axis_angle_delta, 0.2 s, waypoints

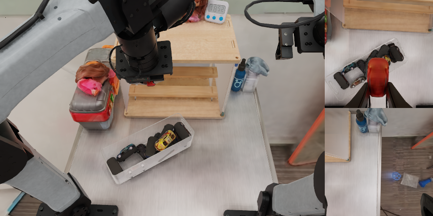R 271 -271 319, 47 0 -88, 1 -100 1, 98. L 222 51 286, 36 -5 -93, 7 -99 8, 19. Camera -158 1 661, 62 4 -78, 4 -100 -2

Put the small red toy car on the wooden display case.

right position: 0.0 0.0 0.0; rotation: -0.04 -0.86 0.51 0.1
left position: 4.4 -0.5 1.8; rotation: 0.19 -0.29 -0.94 5.3; gripper: 1.5
